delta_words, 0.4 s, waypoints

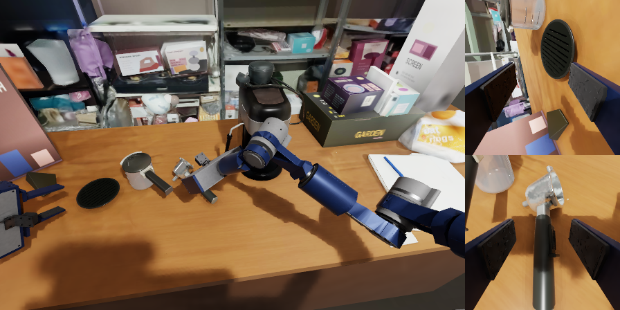R -106 488 463, -50 71 51, 71 -1 70, 59. L -458 467 359, 30 46 84, -16 89 -43, 58. Base. Head -2 42. Camera 557, 0 66 75, 100 0 0

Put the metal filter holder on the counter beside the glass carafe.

R right 3 up 14 near 6 tipaway 0 open 1 L right 0 tipaway 0 open 1 B500500500 E500500
